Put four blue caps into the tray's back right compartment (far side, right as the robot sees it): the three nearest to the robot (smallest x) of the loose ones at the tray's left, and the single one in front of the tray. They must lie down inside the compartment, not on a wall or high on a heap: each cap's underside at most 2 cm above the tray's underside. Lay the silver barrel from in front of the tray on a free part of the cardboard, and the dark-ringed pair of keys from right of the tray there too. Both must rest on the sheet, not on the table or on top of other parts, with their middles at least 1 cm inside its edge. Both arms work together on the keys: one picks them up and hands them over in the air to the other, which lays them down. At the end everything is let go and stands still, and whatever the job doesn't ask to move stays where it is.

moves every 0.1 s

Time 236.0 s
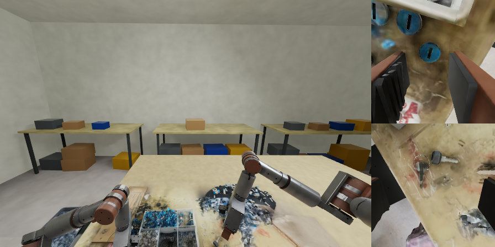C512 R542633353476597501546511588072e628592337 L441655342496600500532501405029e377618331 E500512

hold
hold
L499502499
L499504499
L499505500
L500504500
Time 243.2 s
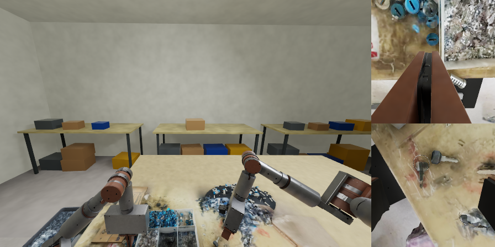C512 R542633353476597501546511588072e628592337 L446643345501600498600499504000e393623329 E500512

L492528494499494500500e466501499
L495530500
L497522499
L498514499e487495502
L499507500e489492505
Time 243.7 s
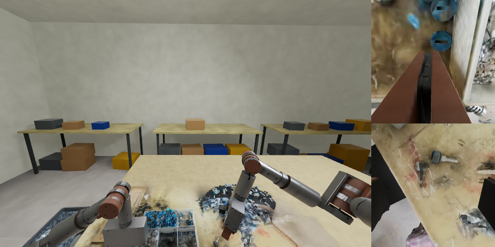C512 R542633353476597501546511588072e628592337 L445655344501600497600499507000e382624328 E500512

L498501500
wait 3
L500500501
L501500502
L502500502
L502500501e497493505
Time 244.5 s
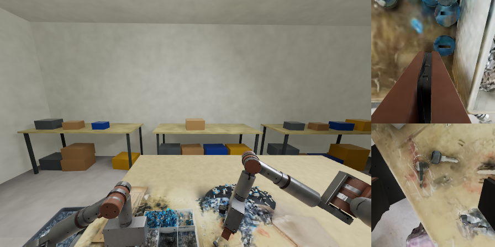C512 R542633353476597501546511588072e628592337 L445655344501600497600499507000e381623328 E500512

L502500501e497492505
L501500503
L502500502
L502500501
L501501501
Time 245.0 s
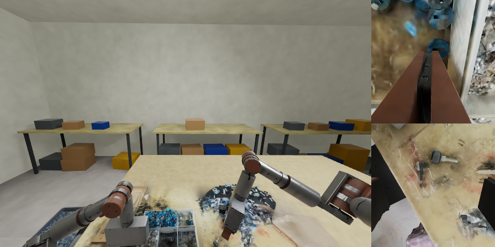C512 R542633353476597501546511588072e628592337 L446655345501600497600500507000e381621330 E500512

L500501501
L500502501
L501502500
L500502500
L500502500
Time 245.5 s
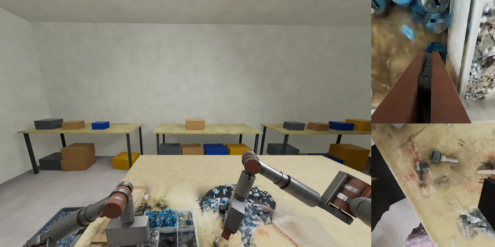C512 R542633353476597501546511588072e628592337 L446656345501600498600499507000e381621330 E500512

L500502500
L500503500
L500502500
hold
L500502500
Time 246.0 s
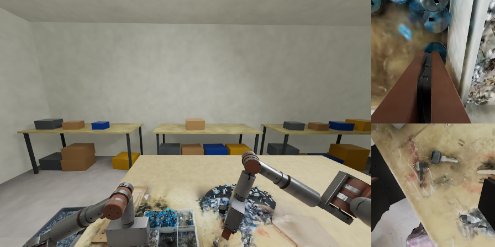C512 R542633353476597501546511588072e628592337 L447657345501600498600499507000e381622329 E500512

L500503500
L500500500
L500500500
L500500500
L500498500
L499498500
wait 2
L500500500
L500501500
L497501499
L493500498
L491500498
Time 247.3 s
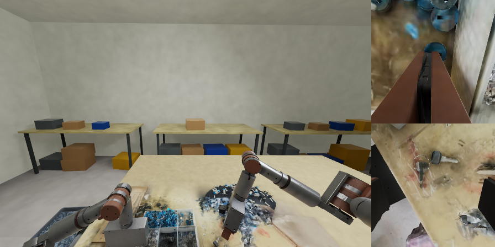C512 R542633353476597501546511588072e628592337 L445657345501600498600499507000e379622329 E500512

L490501498
L490501498
L490500498
L492500499
L495501499
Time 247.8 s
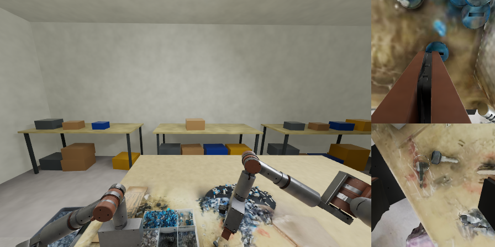C512 R542633353476597501546511588072e628592337 L440657344501600498600499507000e375622328 E500512

L498497499
L500493500
L504494501499500500530
L507496501498500500530
L505497501499500500514
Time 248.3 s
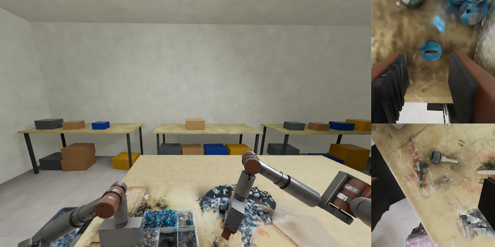C512 R542633353476597501546511588072e628592337 L441656344500600496600500507030e376621329 E500512

L502499501e498493504
Le497494503
hold
hold
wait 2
L499503500
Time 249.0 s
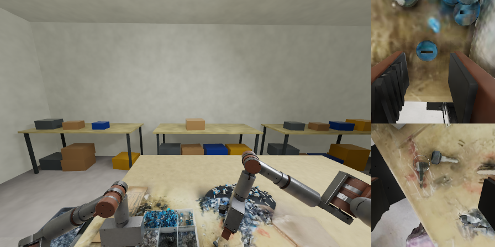C512 R542633353476597501546511588072e628592337 L441655344501600496600499507030e376620329 E500512

L499506500
L499505500
L499505500
L500504500
L500502500
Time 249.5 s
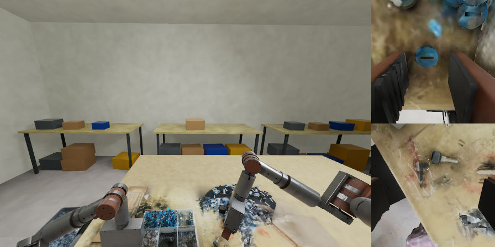C512 R542633353476597501546511588072e628592337 L441658344501600496600499507030e375621329 E500512

L500501500499500500481
L500500500499500500481
L500500499500500500494
hold
hold
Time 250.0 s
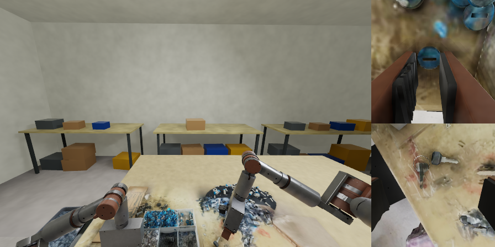C512 R542633353476597501546511588072e628592337 L441658344501600496600500507016e375621329 E500512

hold
L500495500500500500506
L499490500
L499491500
L500492500
L500495500
